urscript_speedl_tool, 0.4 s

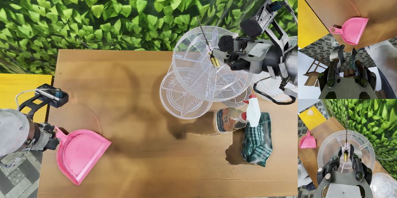R 203 372 250, -65 54 53, 63 0 78, 25. L -230 504 32, 0 100 0, 92 0 -40, 21. Camera 720, 7 96 29, 100 -7 0

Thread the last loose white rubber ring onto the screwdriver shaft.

speedl(in_tool([-0.001, 0.001, -0.013, 0.00, 0.00, 0.00]), a=5) # right
rq_move(200) # right
speedl(in_tool([0.000, 0.000, 0.000, 0.00, 0.00, 0.00]), a=5) # left
rq_move(211) # left
